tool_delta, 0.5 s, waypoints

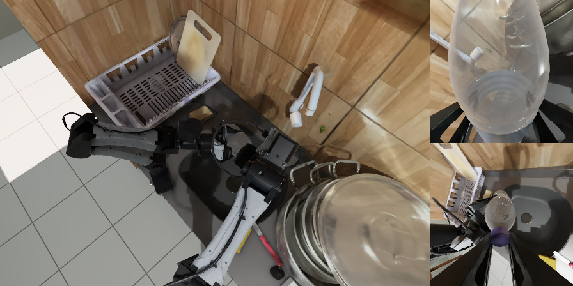R 94 667 303, -16 74 65, 78 50 -37, 29. L 78 757 388, 97 23 9, -9 69 -72, 77. Camera 1110, 0 89 45, 100 0 0

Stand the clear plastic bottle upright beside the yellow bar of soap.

R500501489500500510489 L500498500501501500489
